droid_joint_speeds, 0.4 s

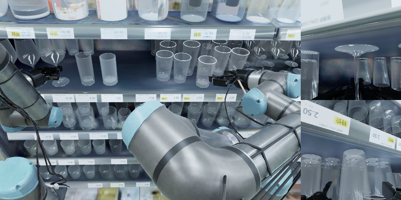R joints 33 -141 149 -106 -22 -83, 412 -312 89, 80 46 -37, -50 87 0, 87. L joints 87 -78 146 -237 -111 4, 504 386 69, 90 -40 -18, 41 91 0, 8. Camera -339 7 557, 78 -4 -62, -3 -100 2

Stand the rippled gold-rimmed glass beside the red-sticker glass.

[0.46, 0.75, 0.15, -1.64, -0.17, 1.03, 0.00, 0.00, -0.01, 0.01, -0.01, 0.00, 0.00, 0.58]
